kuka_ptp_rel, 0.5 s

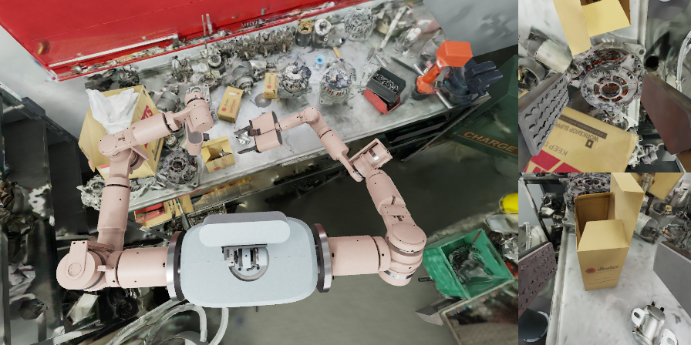R joints -38 84 43 -44 100 70 -90, 502 33 158, -8 87 -48, 99 13 7, 81. L joints 0 90 -8 -73 -84 110 11, 456 217 227, -2 23 -97, -99 -12 -1, 61. Camera -29 -20 1253, 34 -2 -94, -6 -100 0

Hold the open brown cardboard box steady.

R: PTP_REL {A1 -1.42, A2 -0.02, A3 0.68, A4 0.62, A5 -0.17, A6 -0.42, A7 -0.04}
R: GRIP(81.7)
L: GRIP(60.4)
